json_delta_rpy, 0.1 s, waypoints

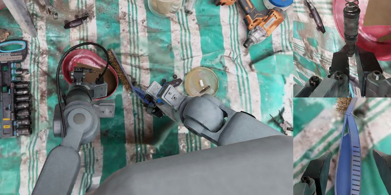R 311 -15 47, 38 37 -85, 69 -73 0, 48. L 427 181 102, 67 4 -74, -72 25 -65, 8. Camera 107 33 1186, 18 -4 -98, -19 -98 0

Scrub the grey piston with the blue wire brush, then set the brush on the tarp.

{"right": {"position": {"x": -0.3, "y": 1.0, "z": -16.6}, "rotation": {"roll": 0.1, "pitch": 0.1, "yaw": -0.1}, "grip": 0.47}, "left": {"position": {"x": -0.3, "y": -0.6, "z": 0.0}, "rotation": {"roll": -0.1, "pitch": 0.1, "yaw": 0.0}, "grip": 0.00}}
